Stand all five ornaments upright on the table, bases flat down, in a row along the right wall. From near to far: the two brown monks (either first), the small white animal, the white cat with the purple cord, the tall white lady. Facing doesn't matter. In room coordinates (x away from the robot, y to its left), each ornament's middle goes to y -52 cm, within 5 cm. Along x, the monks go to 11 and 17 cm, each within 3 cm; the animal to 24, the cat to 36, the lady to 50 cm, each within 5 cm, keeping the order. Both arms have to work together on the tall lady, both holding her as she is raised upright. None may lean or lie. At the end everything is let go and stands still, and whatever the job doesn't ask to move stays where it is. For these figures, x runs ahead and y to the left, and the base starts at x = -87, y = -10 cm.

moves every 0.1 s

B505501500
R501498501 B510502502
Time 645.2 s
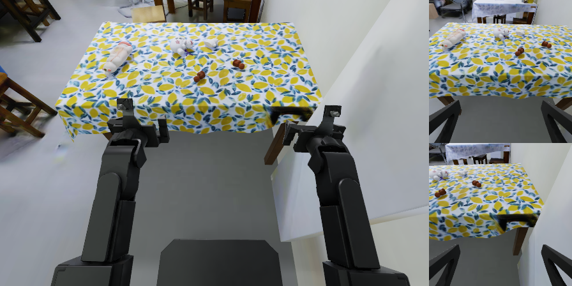C559 R565610338502537593600503497099e573606217 L451607340501536593600498500099e439606220

R501497501 B514503502
R500498501 B518504502
R500497501 B520505503
R500497501 B520506503
R500497501 B520506503
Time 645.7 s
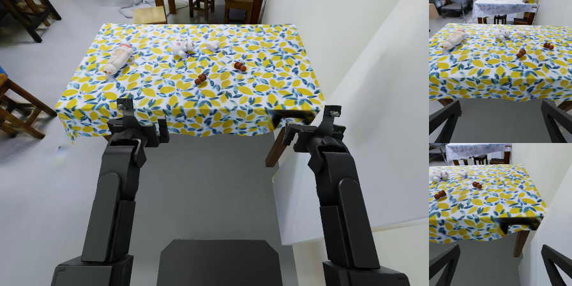C559 R567612339502537593600503497099e576608218 L453608340501536593600498500099e441608220

B520506503
B520506503
B520505503
B521505503
B521505503
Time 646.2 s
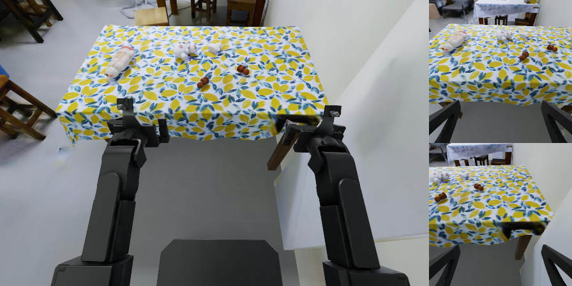C560 R566617335502537593600503497099e575613214 L452613336501536593600498500099e440613216

B521506503
B520506503
B520506503
B520506503
B520505503
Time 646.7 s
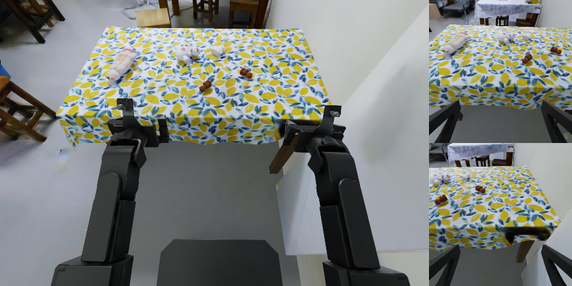C560 R564614333503537593600503496099e571610213 L450611336502536593600498499099e437610216

B520505503
B520505503
B520505503
B520506503
B521506503
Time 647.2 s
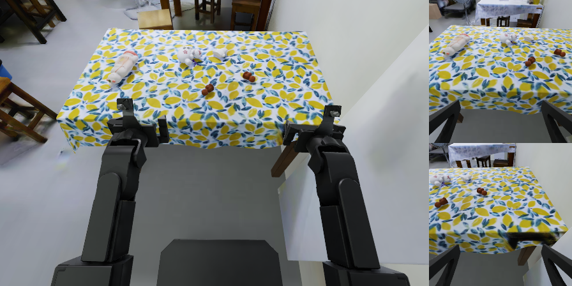C559 R568614336502537593600503497099e576610216 L454611339501536593600498499099e441610219

B521506503
B521506504
B521505503
B520505503
B520505503
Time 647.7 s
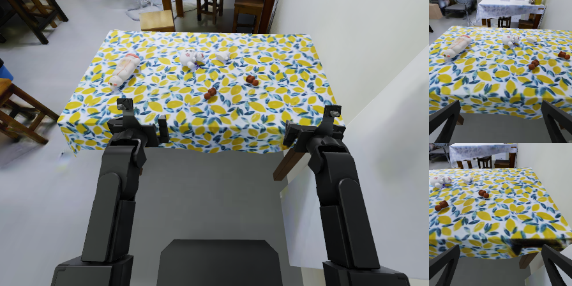C559 R562609336502537593600503496099e569605216 L447606339501536593600498499099e435605219

B520505503
B520506503
B520506503
B520506503
B520506503
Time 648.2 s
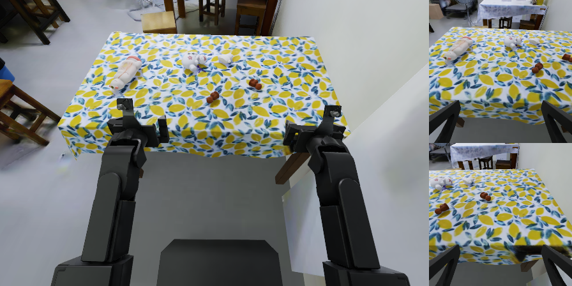C559 R565616339503537593600503496099e572612218 L451613341502536593600498499099e438613221

B520505503
B520505503
B521505503
B521505504
B521506503
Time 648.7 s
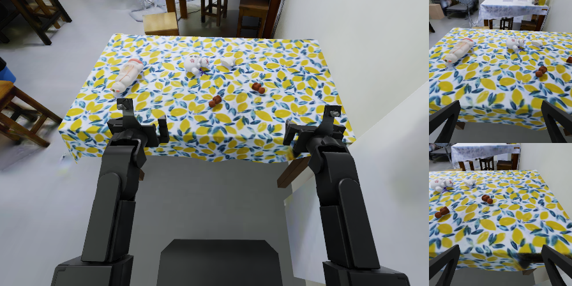C558 R566612336502537593600503496099e574608215 L452609339502536593600498499099e439608219

B520506503
B520506503
B520506503
B520505503
B520505503
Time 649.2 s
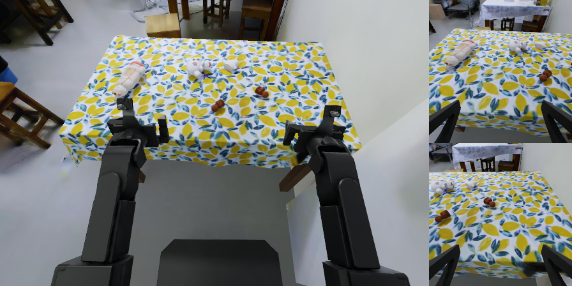C559 R563613334502537593600503497099e570609213 L448609336501536593600498499099e436609216

B520505503
B520505503
B520506503
B521506503
B521506503
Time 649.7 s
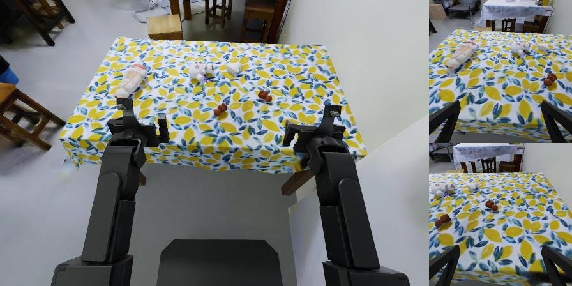C559 R563610342503537593600503496099e571606222 L449606345502536593600498499099e436606225

B521505503
B521505503
B520505503
B520505503
B520506504
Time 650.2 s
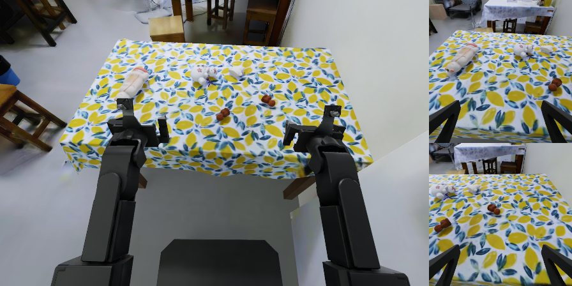C559 R567612335502537593600503497099e575608214 L453609337501536593600498499099e441608217

B520506503
B520506503
B520506503
B520505503
B520505503
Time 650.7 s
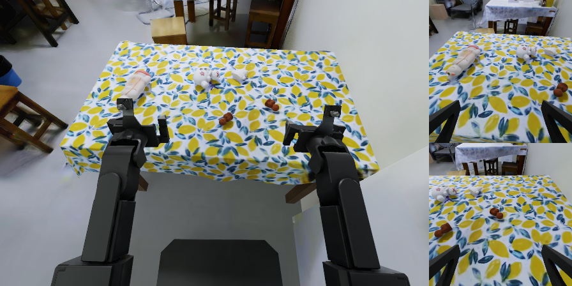C559 R564613335504537593600503495099e569609215 L449610340503536593600498498099e435609220

B521505503
B521505503
B521505503
B521506503
B520506503
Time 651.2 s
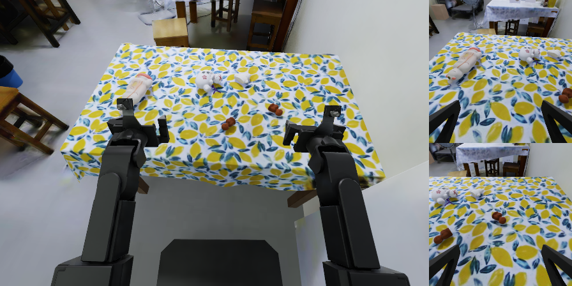C559 R568611335503537593600503496099e574607214 L453608338502536593600498498099e440607218

B520506503
B520506503
B520505503
B520505503
B520505503
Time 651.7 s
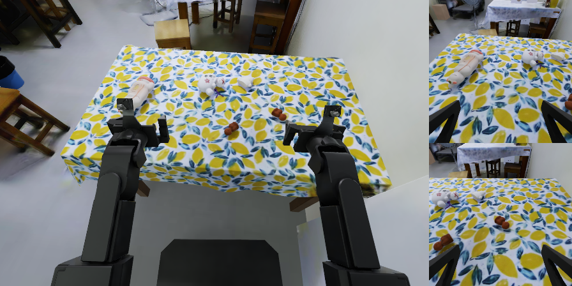C559 R567615334503537593600503495099e573611213 L453612338503536593600498498099e439611218

B520505503
B520505503
B521505504
B521506504
B521506503
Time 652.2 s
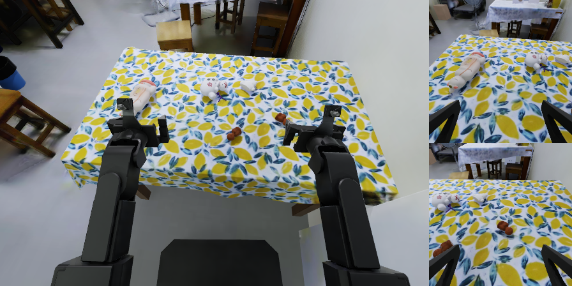C559 R568613336503537593600503496099e574609215 L453609340502536593600498499099e440609220

B521506503
B520506503
B520505503
B520505503
B520505503
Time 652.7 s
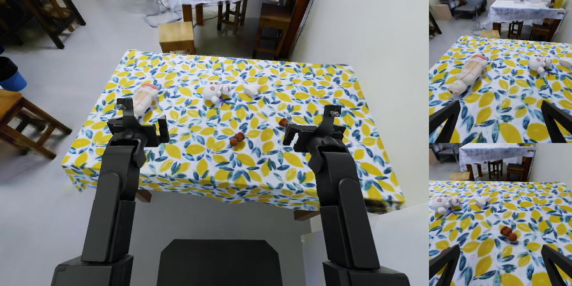C559 R568612336502537593600503496099e575608216 L453609339502536593600498499099e441608219

B520505503
B520505503
B521505503
B521506503
B521506503
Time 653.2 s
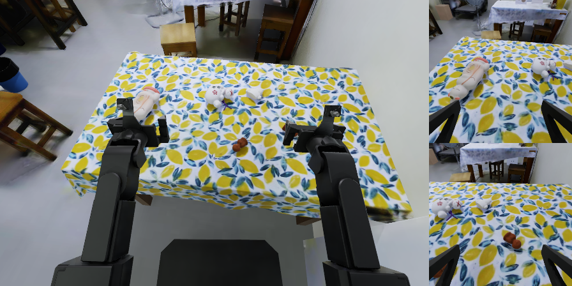C559 R567613338503537593600503496099e574609217 L453610341502536593600498499099e440609221

B521506503
B520505503
B520505503
B520505503
B520505503
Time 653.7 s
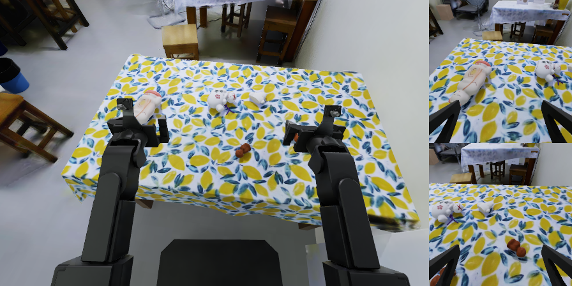C559 R565613335503537593600503496099e572609214 L451609338502536593600498498099e437609218

B520506503
B520506504
B520506503
B521505503
B521505503
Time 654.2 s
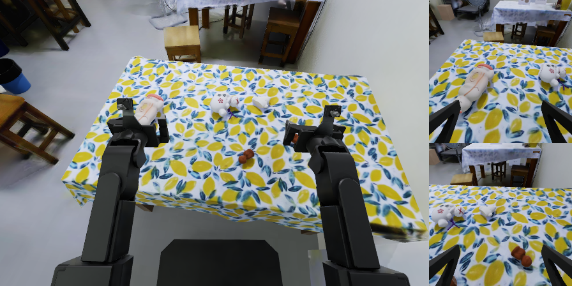C559 R564612336502537593600503497099e572608215 L450608338501536593600498500099e438608218

B521505503
B521505503
B520505503
B520505503
B520506503
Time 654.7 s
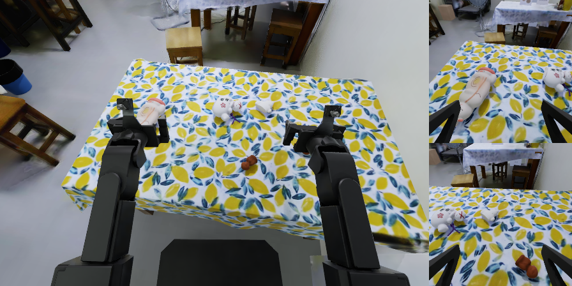C559 R564609336503537593600503496099e571605215 L450605339502536593600498498099e436605219

B520506503
B520506503
B521505503
B521505503
B521505504
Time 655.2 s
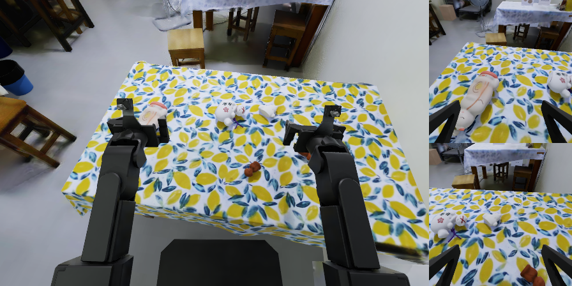C559 R567613336503537593600503496099e574609215 L453610338502536593600498499099e440609219

B521505503
B520505503
B520505503
B520506503
B520506503
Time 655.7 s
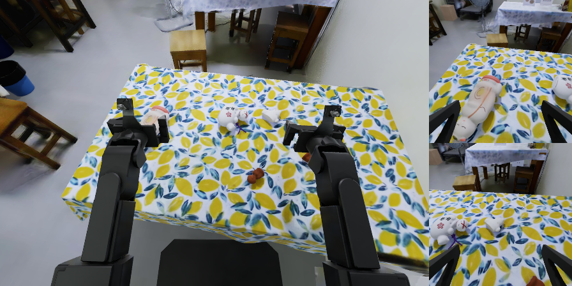C559 R568612338503537593600503496099e576608217 L454609340502536593600498499099e441608220

B520506503
B521505503
B521505503
B521505503
B521505503
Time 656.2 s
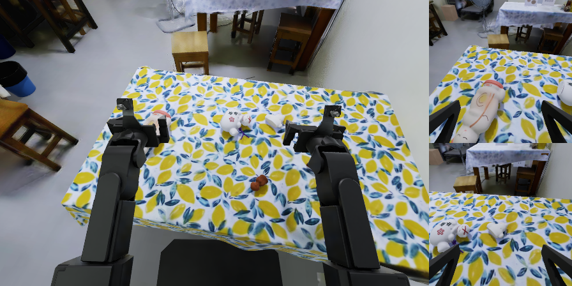C558 R567613337503537593600503496099e574609217 L453610340502536593600498499099e439609220

B520505503
B520505504
B520506503
B520506503
B521506503
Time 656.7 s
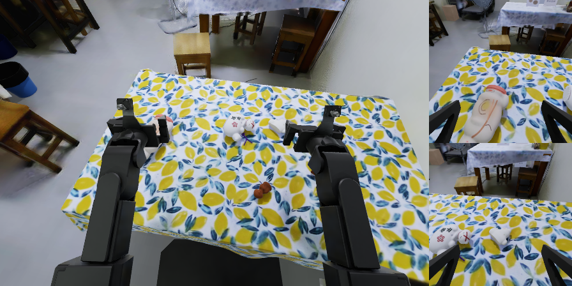C558 R567612338503537593600503496099e574608217 L453608341502536593600498499099e440608221

B521505503
B521505503
B521505503
B520505503
B520505503
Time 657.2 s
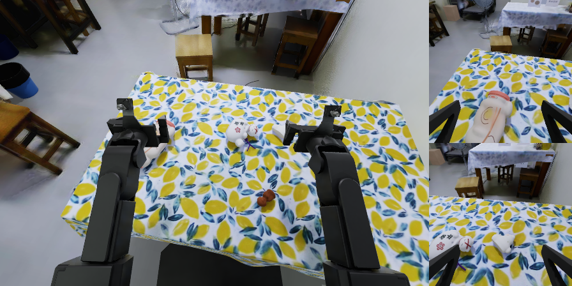C559 R565613335501537593600503498099e574609215 L451609336500536593600498501099e440609216

B520505503
B520505503
B520506504
B521506503
B521506503
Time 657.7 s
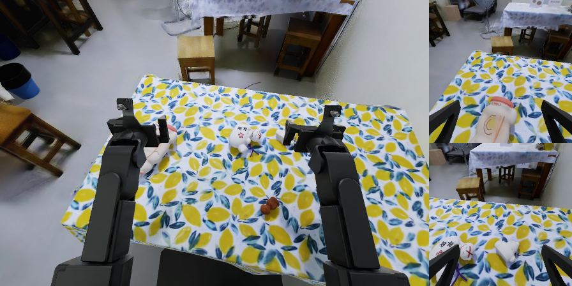C560 R567613335503537593600503496099e574609214 L453610338502536593600498499099e439609218

B521505503
B521505503
B520505503
B520505503
B520505503
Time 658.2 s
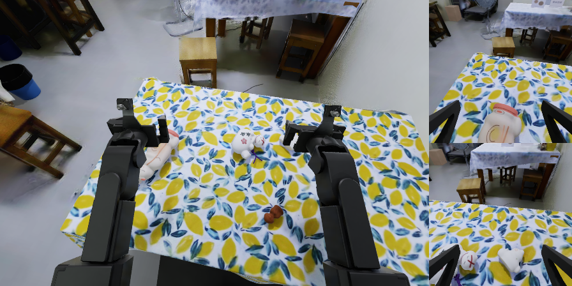C558 R569611336502537593600503496099e577607216 L455608339502536593600498499099e442607219

B520505503
B520505503
B521505503
B521506503
B521506503
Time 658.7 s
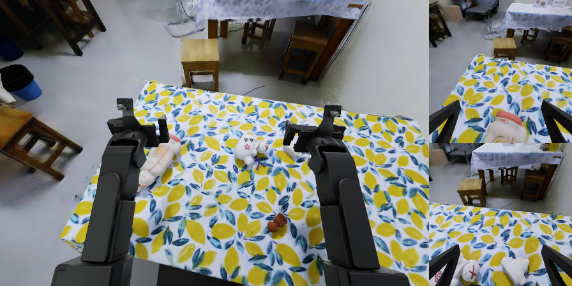C559 R567614334503537593600503496099e574610213 L452610337502536593600498499099e439610217

B521506503
B520505503
B520505503
B520505504
B516504502
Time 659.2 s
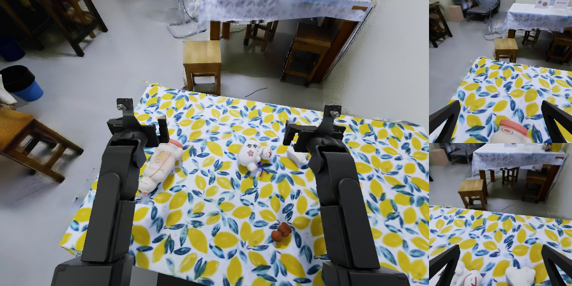C558 R568611337503537593600503496099e575607216 L454607340502536593600498499099e441607220

B511503502
B506502501
hold
hold
hold
L500502497495502500500
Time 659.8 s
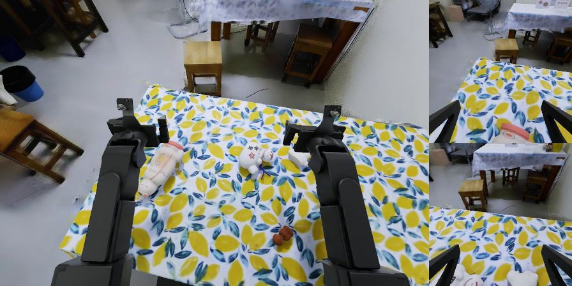C559 R567615336502537593600503497099e574611216 L453613338502538592600497499099e439611219

L500502493491503500500
L499494490488505502500
L498489487485507502500
L497483490486507503500
L497482492486507504500
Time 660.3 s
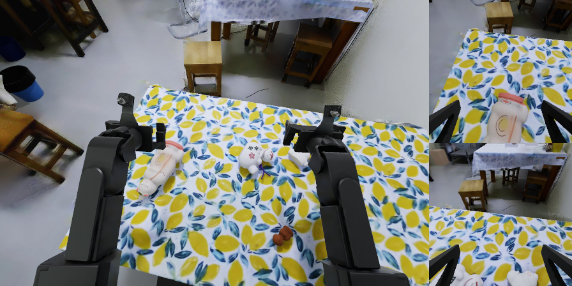C559 R567615336502537593600503497099e574611216 L453614331510565575599497490099e434610222

L499489491486507503500
L498495490486506504500
L499505489484507504500
L501509490484508504500
L498517490484507506500
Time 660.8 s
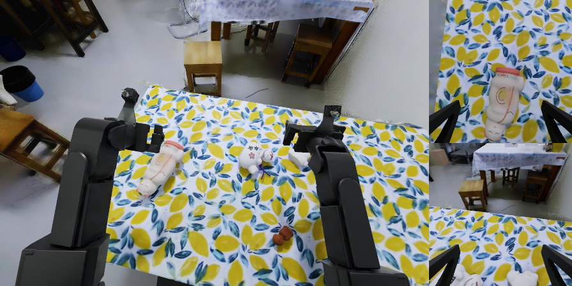C559 R567615336502537593600503497099e574611216 L453615325513583554598497480099e428608229

L498524489483507506500e474489514
L499531487481507506500e472487514
L494533488481507508500
L498535488482506506500
L493535488484507509500
